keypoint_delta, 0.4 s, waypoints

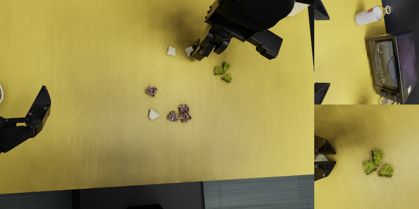R 263 689 234, 0 100 -1, -40 -1 -92, 14. L -135 503 111, 20 59 78, 97 0 -25, 108. Camera 704, 22 97 13, 98 -22 0

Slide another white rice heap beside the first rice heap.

R460499518496501497502501504
